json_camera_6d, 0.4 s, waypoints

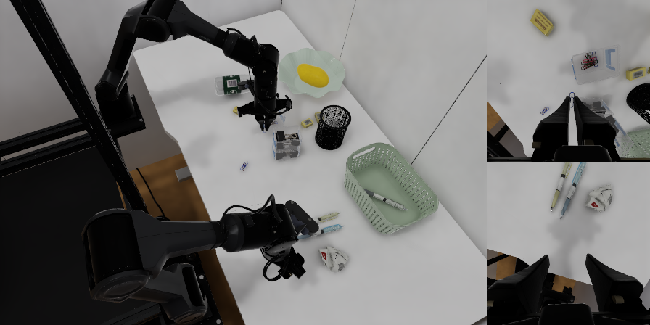R 71 197 796, 10 41 91, 66 65 -37, 64. L 57 -104 1035, 3 59 81, 98 -17 9, 6. Camera 883, -1 -54 -84
{"right": {"position": [0.071, 0.197, 0.796], "rotation": [0.742, -0.636, 0.212, 0.664, 0.651, -0.368], "gripper": 0.064}, "left": {"position": [0.057, -0.104, 1.035], "rotation": [-0.195, -0.792, 0.579, 0.981, -0.172, 0.094], "gripper": 0.006}}

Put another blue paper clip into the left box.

{"right": {"position": [0.071, 0.198, 0.795], "rotation": [0.741, -0.637, 0.212, 0.665, 0.649, -0.369], "gripper": 0.064}, "left": {"position": [0.084, -0.148, 1.059], "rotation": [-0.266, -0.798, 0.541, 0.963, -0.249, 0.106], "gripper": 0.002}}
